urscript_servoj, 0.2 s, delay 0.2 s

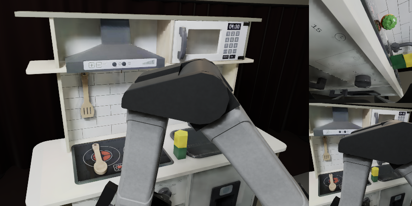R joints 60 131 48 -5 73 21, 260 135 -56, 83 -47 -29, 5 -47 88, 56. Camera -153 330 412, 86 -34 -37, -36 -93 3
servoj([1.0452, 2.2838, 0.8399, -0.0938, 1.2734, 0.3611])
rq_move(61)

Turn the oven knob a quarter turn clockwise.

servoj([1.0032, 2.3101, 0.7854, 0.2030, 1.3195, 0.1363])
rq_move(62)
